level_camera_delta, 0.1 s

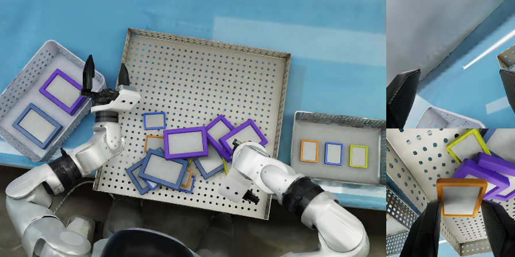R 119 880 113, 8 97 21, -87 -4 49, 38. L -184 846 309, -3 -3 100, 69 73 4, 78. Camera 966, 0 98 19, 100 0 0

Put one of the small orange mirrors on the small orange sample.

R512498504501498501484 L516500494508515518501
